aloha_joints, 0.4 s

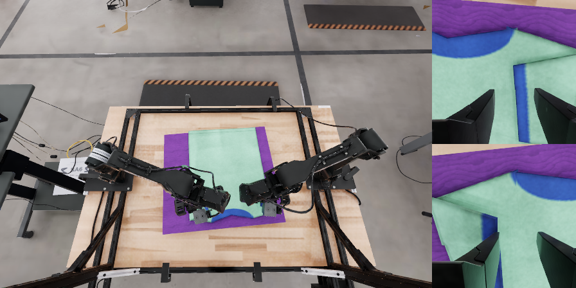R joints 21 93 72 -55 -3 -67, -125 -143 139, -13 20 -97, 5 98 20, 31. L joints -19 112 96 -60 2 59, -144 54 140, -11 -22 -97, -22 96 -19, 31. Camera -253 8 928, 42 0 -91, -1 -100 -1
[-0.331, 1.962, 1.681, -1.043, 0.033, 1.022, 0.39, 0.368, 1.622, 1.259, -0.966, -0.052, -1.175, 0.38]

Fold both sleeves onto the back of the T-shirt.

[-0.325, 1.865, 1.520, -0.860, -0.045, 1.011, 0.40, 0.352, 1.531, 1.133, -0.799, 0.005, -1.176, 0.40]
